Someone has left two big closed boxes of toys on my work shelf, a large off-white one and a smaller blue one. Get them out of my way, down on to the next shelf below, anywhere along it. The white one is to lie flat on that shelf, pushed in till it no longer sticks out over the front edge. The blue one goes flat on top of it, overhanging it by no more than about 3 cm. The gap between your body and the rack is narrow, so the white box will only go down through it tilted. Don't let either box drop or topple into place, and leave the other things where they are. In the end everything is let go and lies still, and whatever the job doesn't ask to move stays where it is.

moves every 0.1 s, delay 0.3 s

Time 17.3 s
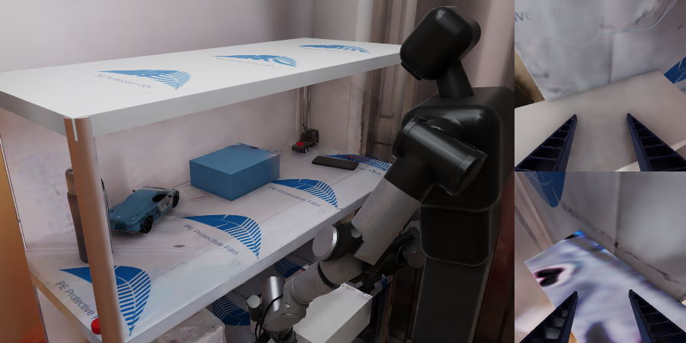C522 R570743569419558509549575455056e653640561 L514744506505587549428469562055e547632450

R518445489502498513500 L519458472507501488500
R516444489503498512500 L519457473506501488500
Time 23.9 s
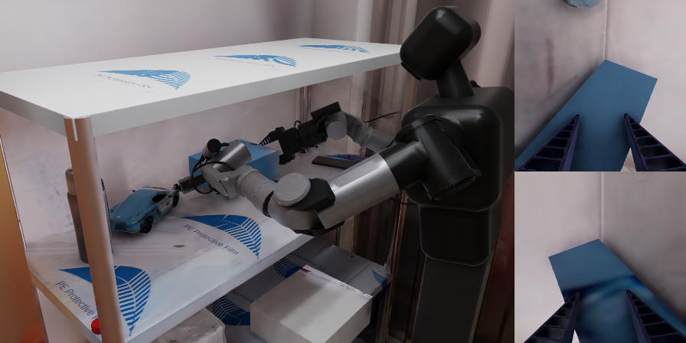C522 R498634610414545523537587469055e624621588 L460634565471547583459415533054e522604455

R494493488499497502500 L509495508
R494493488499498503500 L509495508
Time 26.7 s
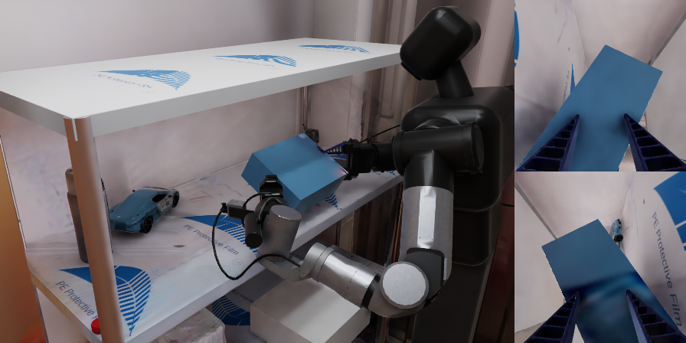C522 R549621557401498490498600502055e686622577 L510621512492502600498400502054e570625410

R536508462505494507500 L546511472506504506500
R535513464504494506500 L545515473506503506500
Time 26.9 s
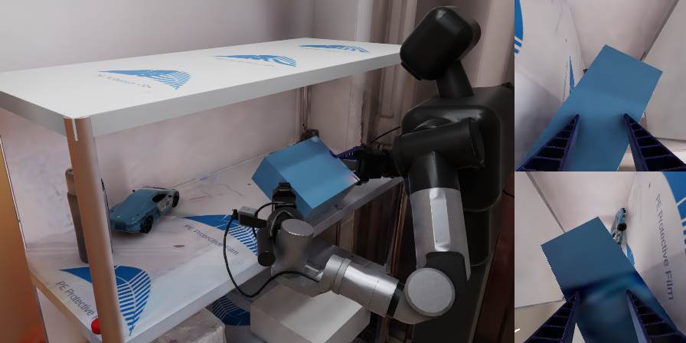C522 R556622549401494484493600507055e691618576 L517623505493497600503400497054e579626409

R534516465504494506500 L544519474506503505500
R532521466504495505500 L542524476506502504500
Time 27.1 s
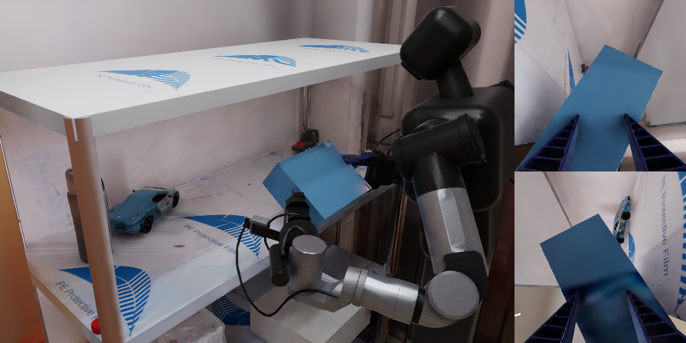C522 R564625543402490480488599511055e696614575 L525625498493492599508401493054e589626409

R530525467504495504500 L540528477505502504500
R526529471502496503500 L535533481504501502500
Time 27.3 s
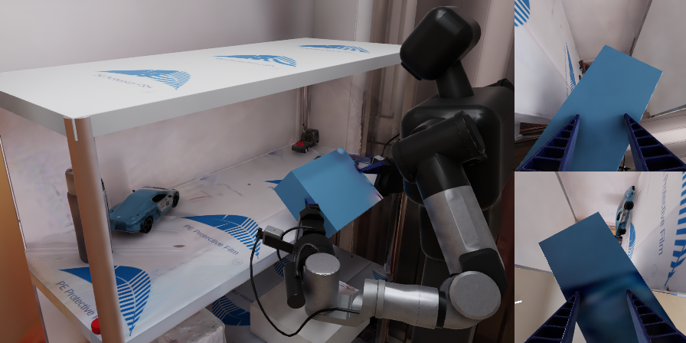C522 R571629536404487476484598515055e698612573 L532629492493488599513401489054e596626410

R522533474501496503500 L532537484503501501500
R517538478500496501500 L527542489502500499500e503499500
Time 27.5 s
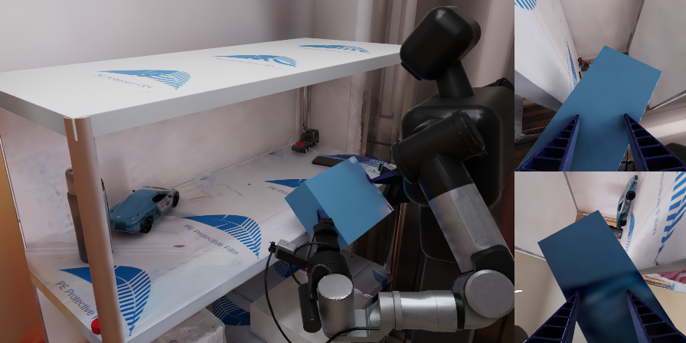C522 R577635530405486473481597518055e700611571 L538635486492485598516402486054e602626412

R512541482499497500500 L523546493501499497500e496500498
R505542487497498499500 L518548498499500495500
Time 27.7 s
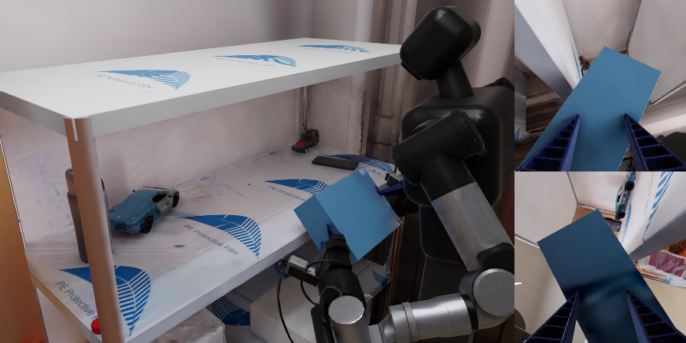C522 R582642526406485470479596519055e699613569 L543642482490482598518403484054e605626413

R501543490496498498500 L514549502498500494500
R496543494495499496500 L509549508496500493500
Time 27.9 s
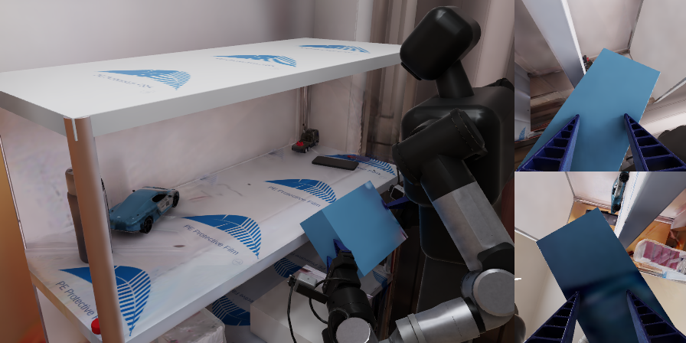C522 R585652523406486469480596518055e697617567 L545651479487482598518403485054e604627413

R493543497493499495500 L506549512495501491500
R487541502491500494500 L501547518493503490500e479510508
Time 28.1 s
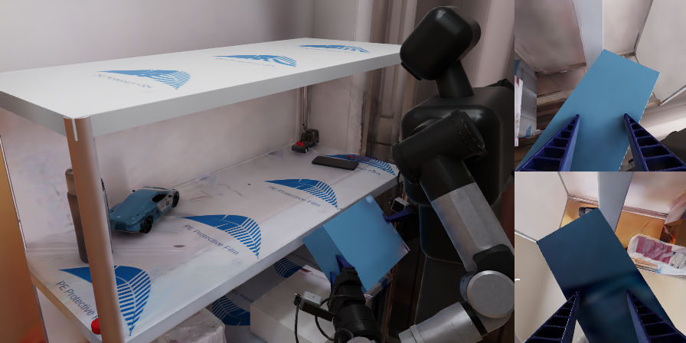C522 R585662523406488469483597515055e694621565 L546661478484485598515402487054e602628414

R484539505489501492500 L499546522492504488500
R480535510488503490500 L496542528490506487500
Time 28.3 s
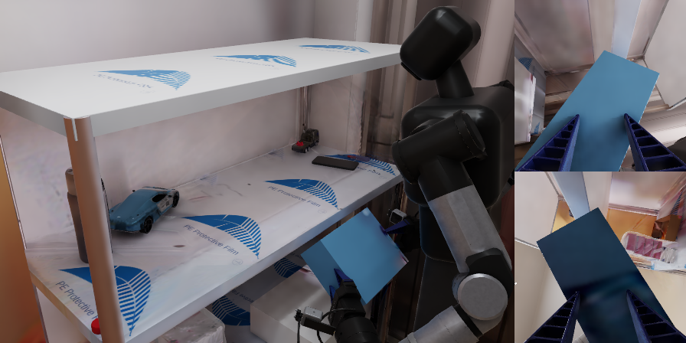C522 R585672524405492470488599511055e690625564 L545672479481490598509401492054e599631416

R477531514487504489500 L494538532489507486500
R475528516488504490500 L493533536490506486500
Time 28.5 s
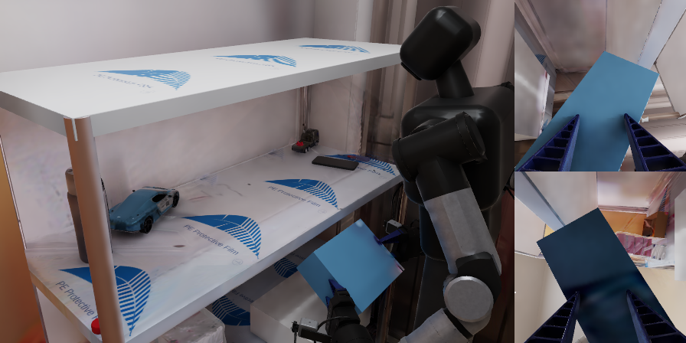C522 R582682526404497472495600504055e685629563 L542681482480498598501400498054e595633418

R475527516489504490500 L494533537491506487500
R476527518490504491500 L495532538492505488500
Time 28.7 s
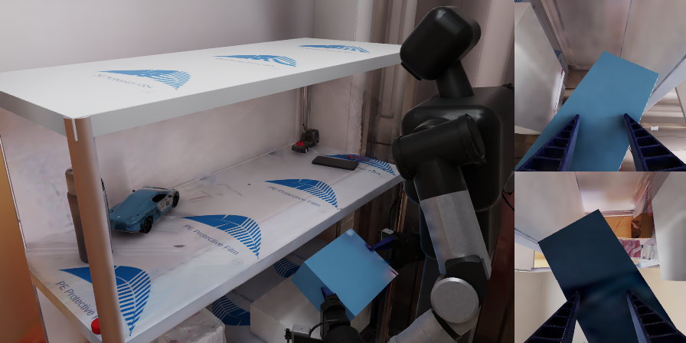C522 R578690531403504476506600495055e681632563 L539690487482509598491401508054e590634419

R476526519490504491500 L495531540492504489500
R478524519491503492500 L497528539492503490500
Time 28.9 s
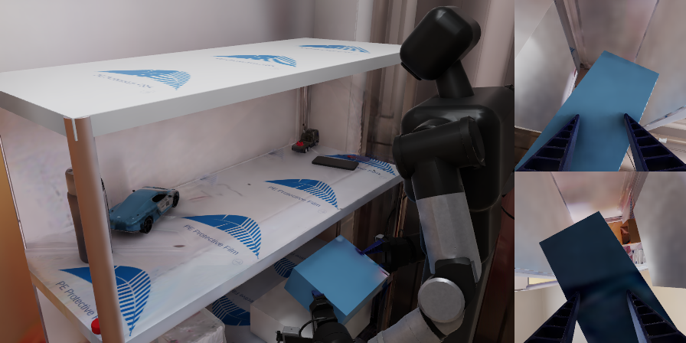C522 R575698537403512480515598487055e677633564 L535698493484519597481403516054e585636422

R479520518492503492500 L497525539493503490500
R481515515493502493500 L500520535495503491500
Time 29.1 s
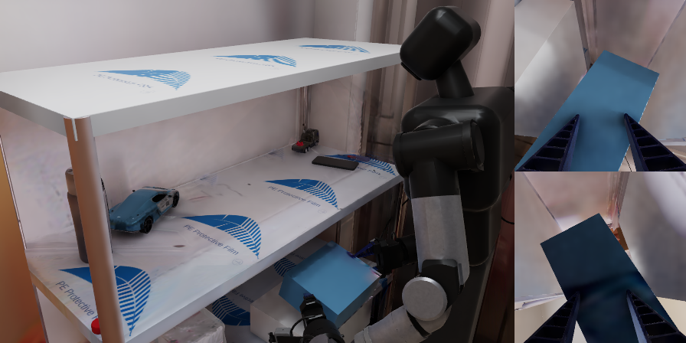C522 R571705543403519483522595479055e672635565 L531705499486527595474406523054e580637425

R482510511494502495500 L501515532496503492500
R485507505496501497500 L504511525497503494500
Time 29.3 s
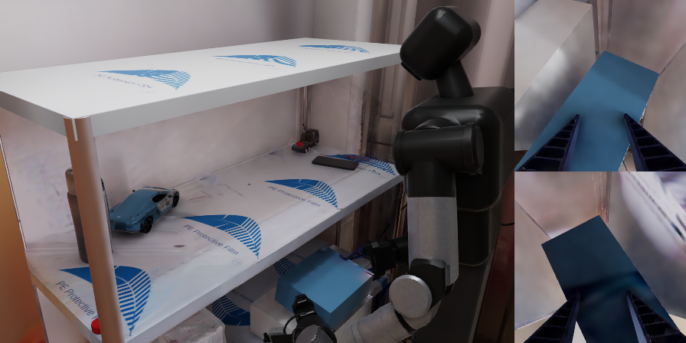C522 R568711549404526485529592473055e668636567 L528711505488534593467410529054e576638429

R487504500497500499500 L505508521498503496500
R490503493 L509507515500503497500
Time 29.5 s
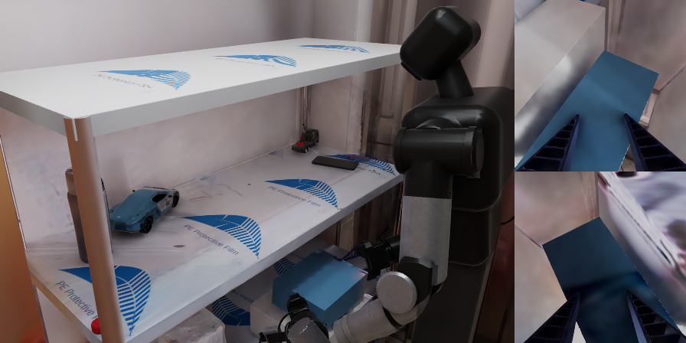C522 R566715554406531487533589469055e665636569 L526715510490539592462413533054e572639432

R492501490498498502500 L511506511502503499500
R492500487498498503500 L512505508502503499500
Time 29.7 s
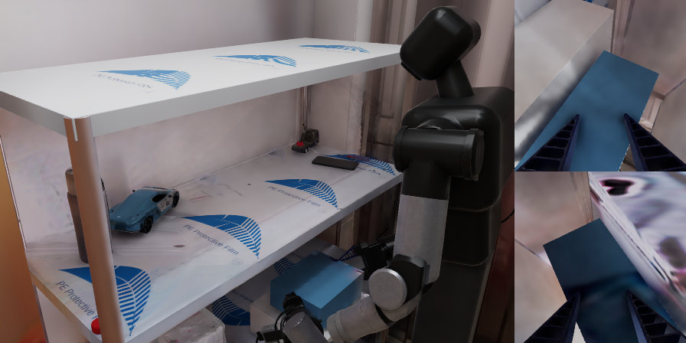C522 R565717556407533488536588467055e663636569 L525717513491542590461415535054e570639435

R491499487499498503500 L511504509502503498500
R492498487499498502500 L511502509502503498500
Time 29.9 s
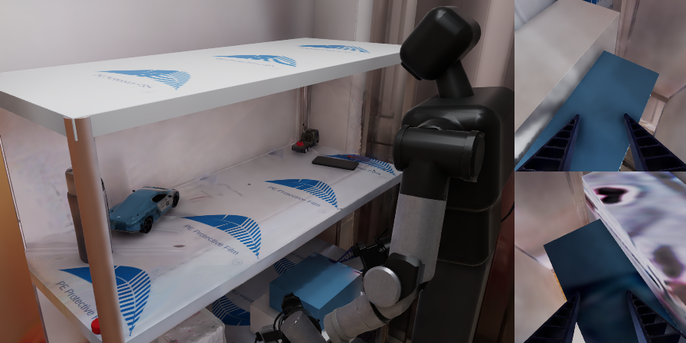C522 R565720557407534488536587467055e660637569 L525720513491542590461415536054e568639437

R492496487499498502500 L512500508502502498500
R492495487498498502500 L512499508
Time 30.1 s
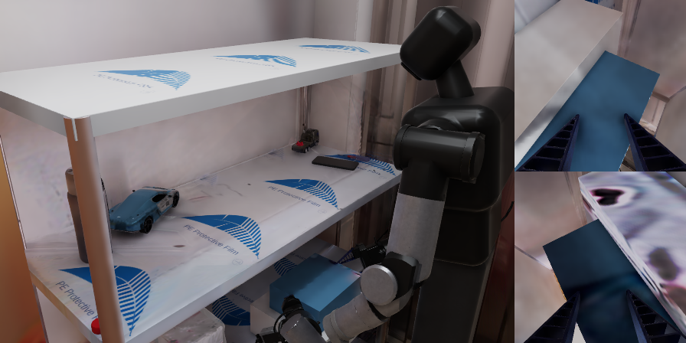C522 R565720557406533488535588467055e659638568 L525720513491542591461415535054e567640439

R492495487498498502500 L512499508501502499500
R492495486499498502500 L512499508501503499500
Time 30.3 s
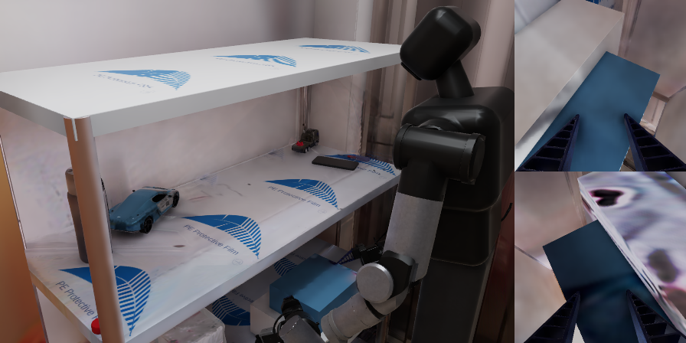C522 R565721557406533488535588467055e658638567 L525721513492541591460415535054e566640439

R492494486 L512499508502503499500
R492494486499498502500 L512499508502503499500
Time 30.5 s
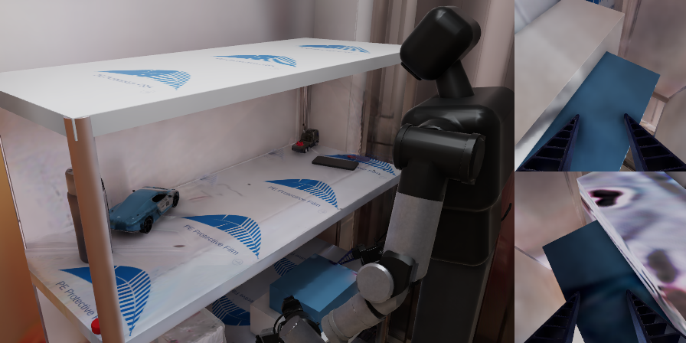C522 R565721557406533488535587466055e658638567 L525721513491542591460415535054e566640439

R493494487498498502500 L512498508501503499500
R493494487498498502500 L512498508501503499500
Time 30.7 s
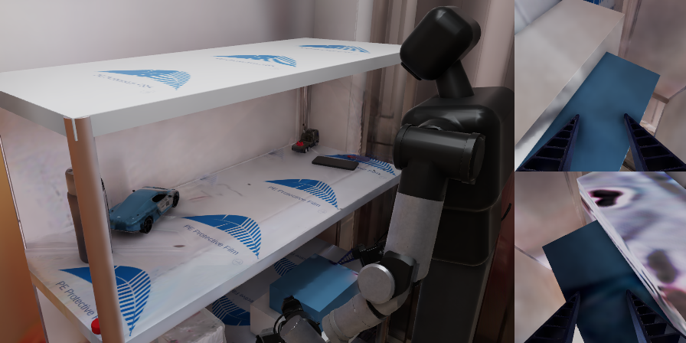C522 R565721557406533488535588467055e658638567 L525721513491541591460415535054e566640439

R493494486498498502500 L512498508502503499500
R493494486499498502500 L512499508502503499500
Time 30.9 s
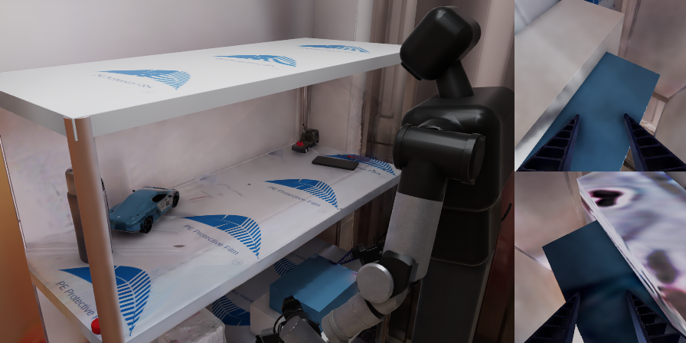C522 R565721557406533488535587467055e658638567 L525721513491542590460415535054e566640439

R493494487499498502500 L512498508502503498500
R493494487498498502500 L512498508501503498500
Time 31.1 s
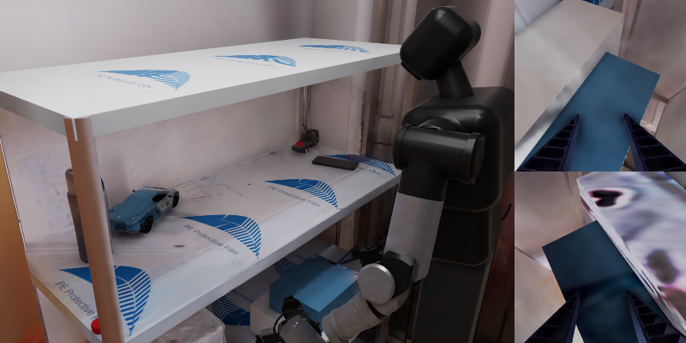C522 R565721557406533488535587467055e658638567 L525721513491542591461415535054e566640439

R493494486498498502500 L512498508501503499500
R493494486499498502500 L513498508502503499500
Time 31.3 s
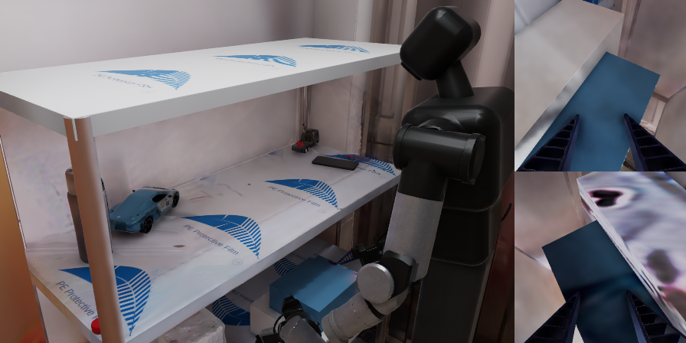C522 R565721557406533488535587467055e658638567 L525721513491541591461415535054e566640439

R493494486499498502500 L513499508502503499500
R493494487498498502500 L512498508502503499500
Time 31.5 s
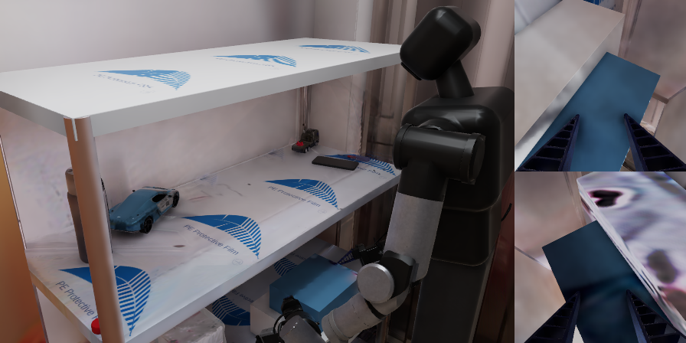C522 R565721557406533488535587466055e658638567 L525721513491542590460415535054e566640439

R493494487498498502500 L512498508502503499500
R493494486499497502500 L513498508502503498500
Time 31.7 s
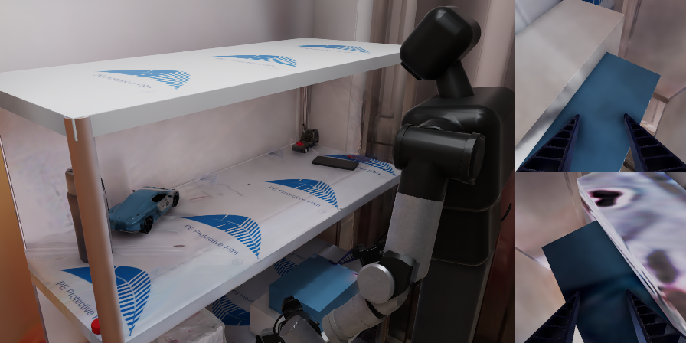C522 R565721557406534489535587467055e658638567 L525721513491542590460415535054e566640439

R498495493499498502500 L507498502501502499500
R503497500500499501500 L500499497
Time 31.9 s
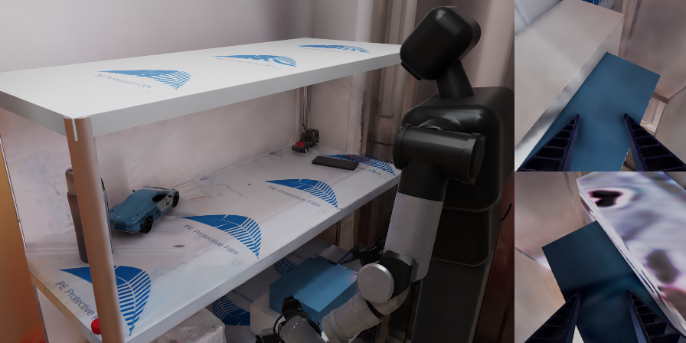C522 R565721557406534489535587466055e658638567 L525721513491541591461415535054e566640439

R510499505500499500460 L496500490500501499460
R515501510499500500460 L492501483499499499460
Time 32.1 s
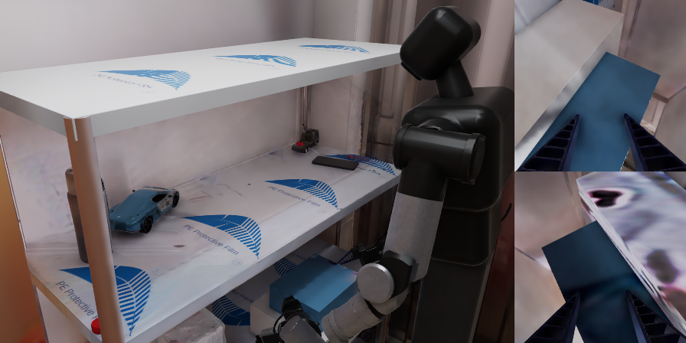C522 R565721557406533488535587466055e658638568 L525721513491541591460415535054e566640440

R526501496496499498460 L507502473497499496460
R535502481494498497478 L523503467496501494478
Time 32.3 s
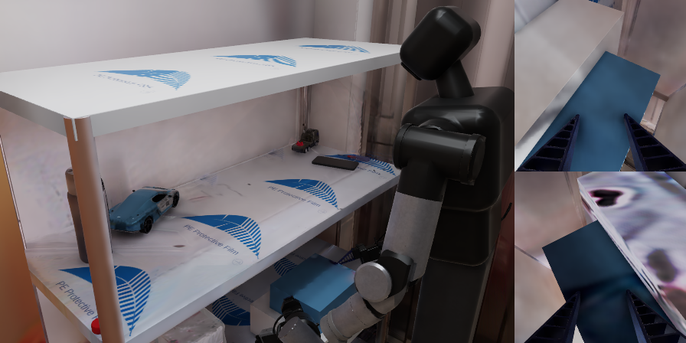C522 R566720558406533487535587467042e659638568 L524721512493541591460415535041e564639440

R540502466491496496495 L539505462494502492494
R541503460490496495500 L543504462493501491500
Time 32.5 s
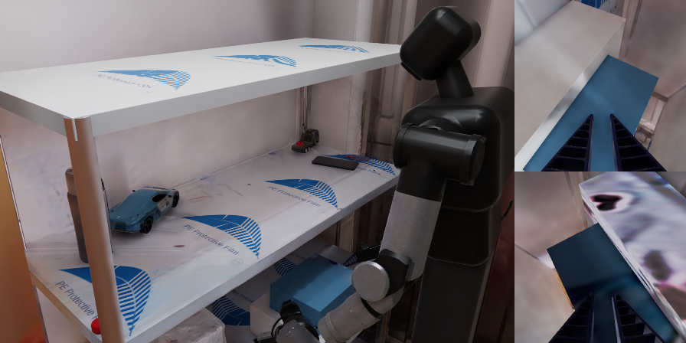C522 R570720559407533487536586465006e662637569 L524721507492542590458417536006e565639436

R538511457491497491500 L548510466489499492500
R534519453491497488500 L549515473487498492500
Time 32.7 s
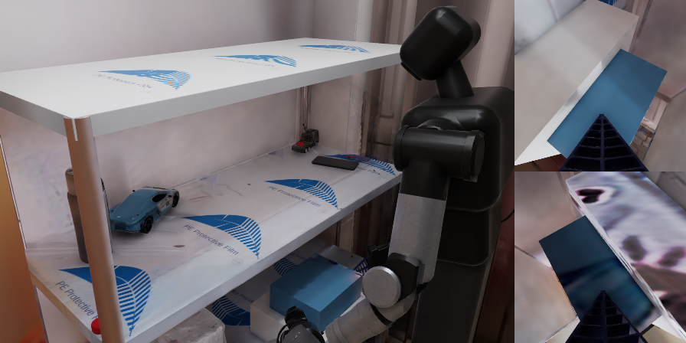C522 R578721552408535482539583461000e667635569 L532722500496546588453421539000e571638430

R517529458493499486500 L544525490485496495500
R504538464495501484500 L536534502484494497500
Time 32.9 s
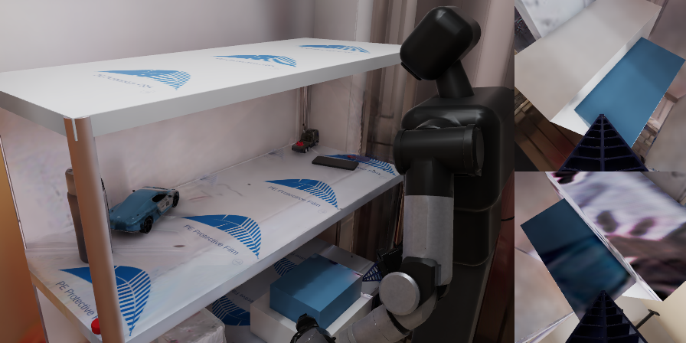C522 R587723544411540478545578456000e671635568 L541724492498554584448428545000e578636422

R491535474496504485500 L527532514487493499500
R486533484497505486500 L517531517488493501500
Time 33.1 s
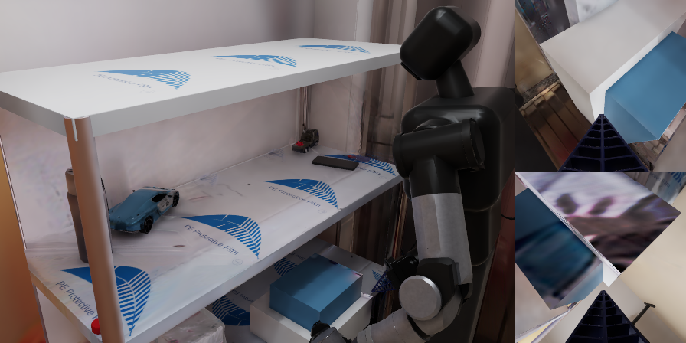C522 R592729535416548474554570453000e671635565 L550730488498564577443436552000e585634419

R483524490498507490500 L510523518492495502500
R485517494499507493500 L507516516495497502500
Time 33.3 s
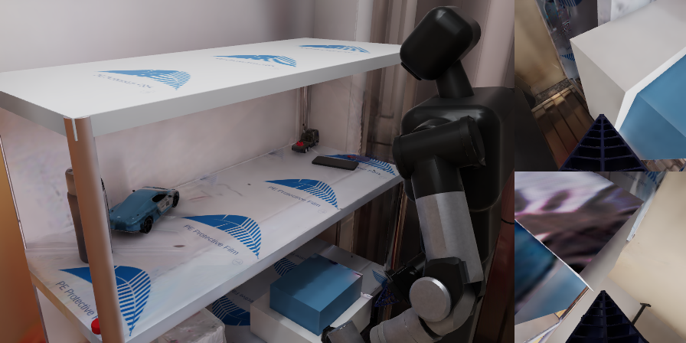C522 R591737528421556475560562450000e668637561 L556738490495572570439442555000e589634419

R489509501500504496500 L499510511497498501500
R490503508 L493503511
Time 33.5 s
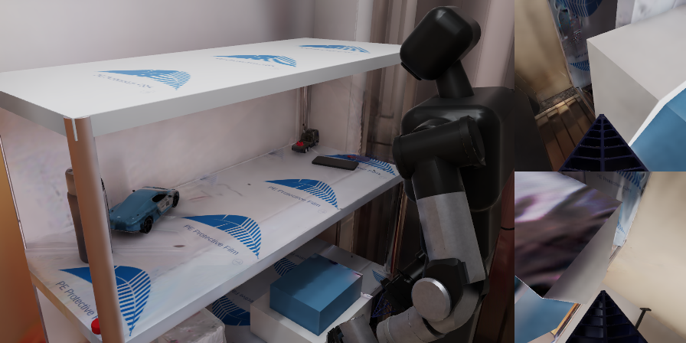C522 R587742526425562477563556446000e665639558 L558743494491576565438445556000e590636422

R488500513 L488500510
R488500513 L488500510
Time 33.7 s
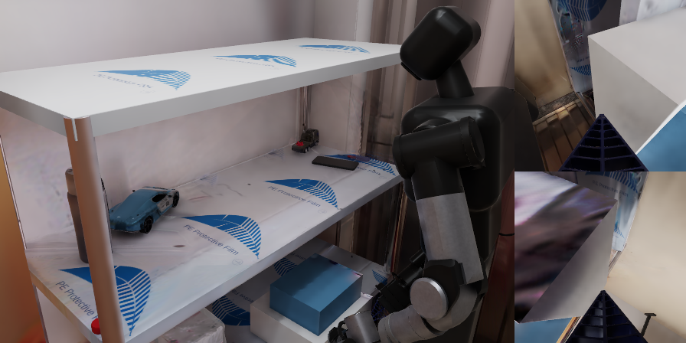C522 R585745525426564479563554444000e663640556 L558745496490577563437446556000e590637424

R486501515 L485500513
R480500521 L480499518
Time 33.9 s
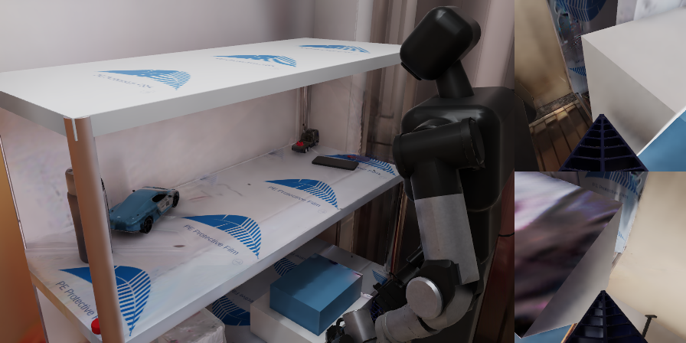C522 R582744527426564480562554444000e661640557 L556745499489577563437446556000e588637425

R477500523 L476498521
R477500523 L476499522e477504513
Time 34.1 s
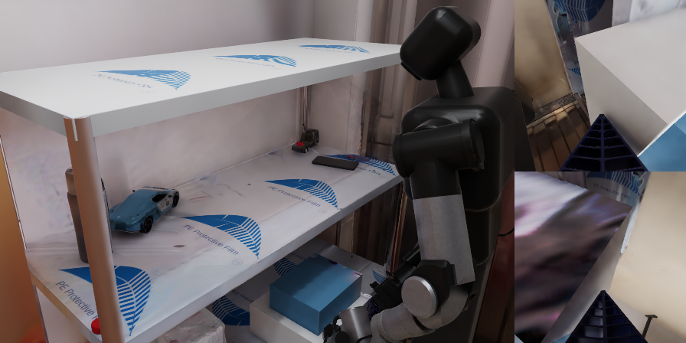C522 R580745529427565479563553444000e659640558 L554746500490578562437447557000e586638427

R476499522 L476498523e476503514
R476499522 L475498523
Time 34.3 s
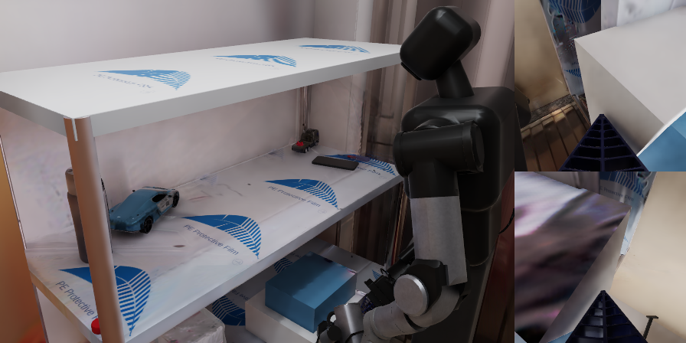C522 R576745534427565479563553444000e655640560 L549746504490578562437447557000e582639429

R478499519 L478498520
R481499518 L481498518
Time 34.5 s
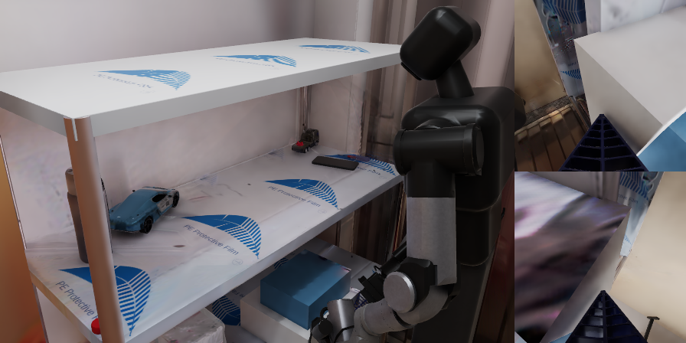C522 R571745538427565480563553444000e651640562 L545746508490578562437447556000e578640432

R486499514 L485499513
R489499511 L488499510
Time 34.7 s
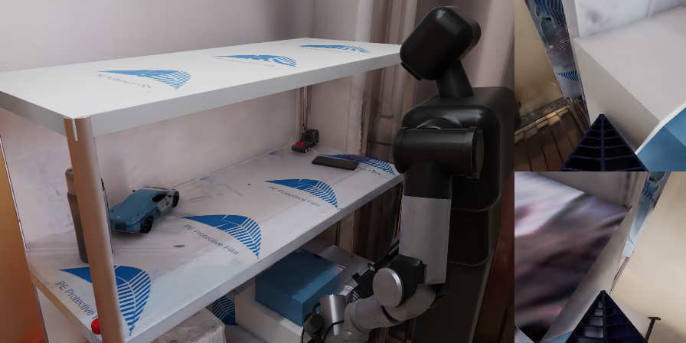C522 R567745542427565480563554444000e646640563 L540745512490578562437447557000e575640435

R493499506 L492499506
R496499504 L495498504
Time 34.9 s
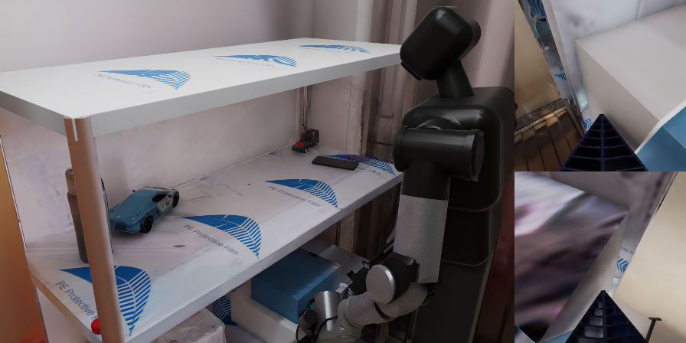C522 R564745544427565480563554444000e643640563 L538745515490578562438446557000e572641438

R505498496 L504497496
R512497489 L511496490
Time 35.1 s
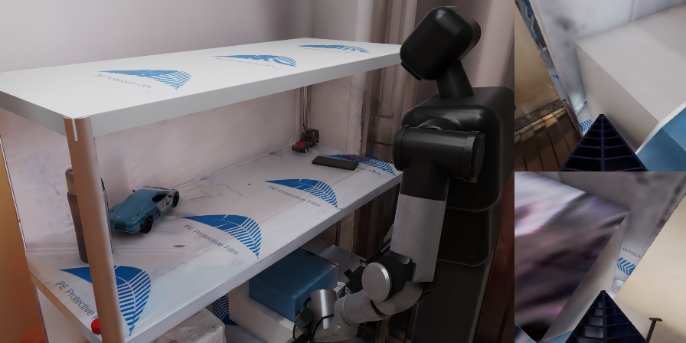C522 R563745545427565480563554444000e641639563 L536746516490578562437447557000e571641439

R521490481 L520490482
R524483476 L526484477
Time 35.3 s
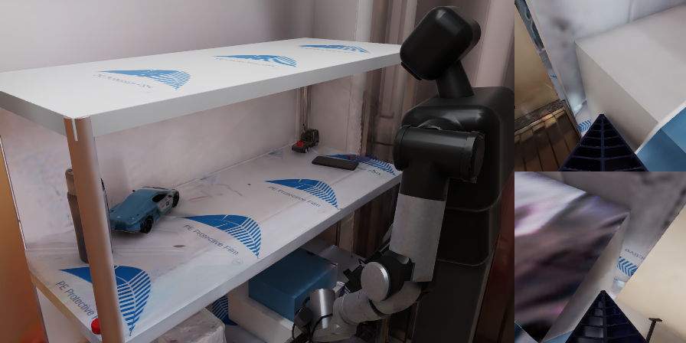C522 R563745545426565480563554445000e643639564 L537745516490577562437446556000e572641438

R520478479 L524479480
R515476482 L520478485
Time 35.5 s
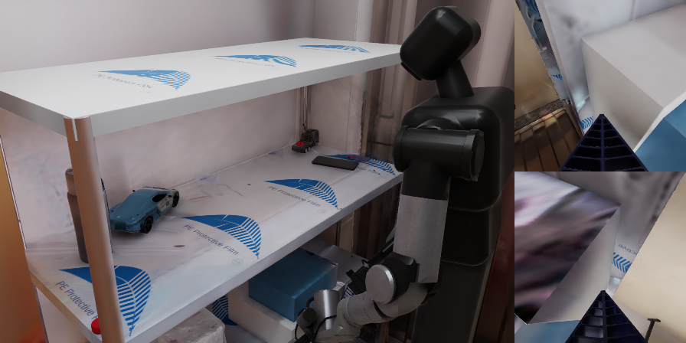C522 R567744542427565480563555445000e650639565 L540744512489578562437446556000e575640433

R510480490 L512481491
R507485493 L509486494
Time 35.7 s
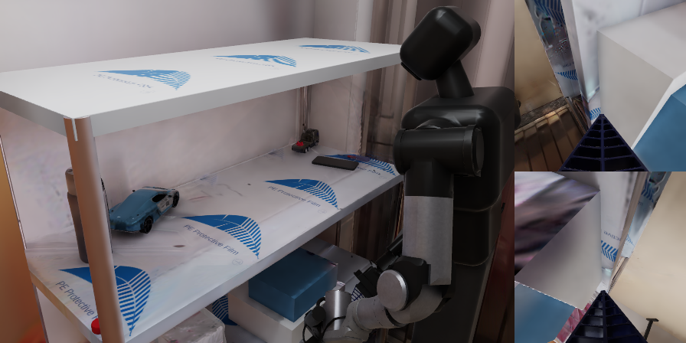C522 R573740537427565480563554445000e658638565 L545740507489578562437447556000e579638426

R502492497 L503492497
R501497499 L502497499
